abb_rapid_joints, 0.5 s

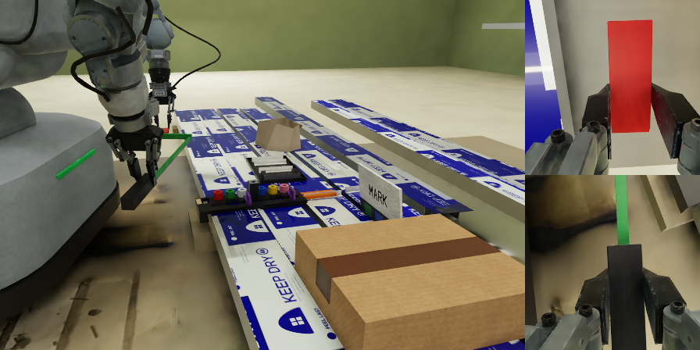R joints 15 59 -110 124 72 -28 26, 170 -23 182, 2 34 -94, 100 -7 -1, 22. L joints -6 14 105 -89 -6 -16 25, 68 554 142, 4 -20 -98, -98 -20 0, 28. Camera 379 -722 448, 1 94 -34, 100 -1 0
T_ROB_R: MoveAbsJ [15.3,59.2,-110.4,124.3,71.5,-27.6,25.9], vmax, fine, tool0;
T_ROB_R: g_MoveTo 22.0;
T_ROB_L: MoveAbsJ [-6.0,13.5,104.8,-88.9,-6.0,-16.2,24.8], vmax, fine, tool0;
T_ROB_L: g_MoveTo 27.6;

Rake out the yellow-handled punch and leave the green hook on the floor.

T_ROB_R: MoveAbsJ [20.4,45.6,-119.8,127.6,67.5,-20.7,26.2], vmax, fine, tool0;
T_ROB_R: g_MoveTo 0.0;
T_ROB_L: g_MoveTo 14.9;
